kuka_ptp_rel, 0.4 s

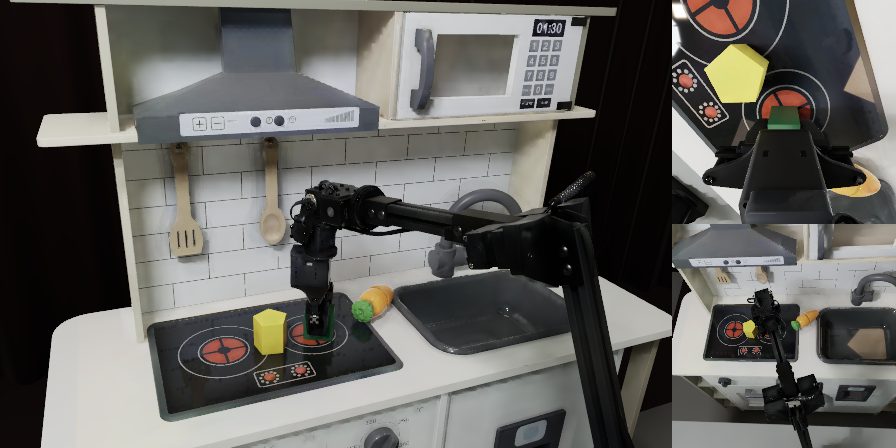R joints 16 23 -14 0 80 -44, 373 108 28, 1 0 -100, 87 -50 1, 26. Camera -191 349 401, 84 -39 -37, -41 -91 3

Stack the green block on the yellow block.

PTP_REL {A1 0.87, A2 -0.93, A3 -4.82, A4 0.00, A5 5.79, A6 0.86}
GRIP(0.0)
